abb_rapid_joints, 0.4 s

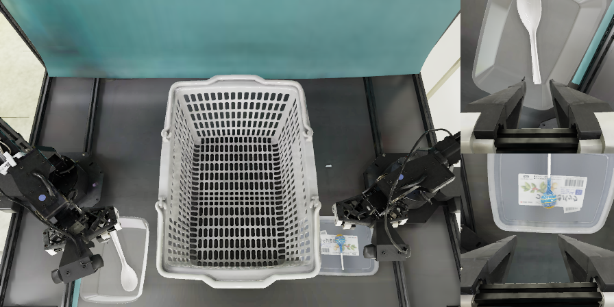R joints 30 -26 48 7 65 -64, -125 -301 130, -12 -1 -99, -2 100 -1, 42. L joints -45 -26 45 -3 64 25, -172 313 149, -14 -6 -99, -36 93 -1, 26. Camera -313 3 992, 40 1 -92, 0 -100 -1
T_ROB_R: MoveAbsJ [30.2,-26.2,48.2,7.3,65.4,-63.9], vmax, fine, tool0;
T_ROB_R: g_MoveTo 41.6;
T_ROB_L: MoveAbsJ [-45.4,-26.2,44.7,-3.4,63.7,24.8], vmax, fine, tool0;
T_ROB_L: g_MoveTo 25.9;

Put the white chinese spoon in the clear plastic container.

T_ROB_R: g_MoveTo 42.4;
T_ROB_L: MoveAbsJ [-45.2,-25.9,43.3,-3.0,63.2,23.9], vmax, fine, tool0;
T_ROB_L: g_MoveTo 26.3;
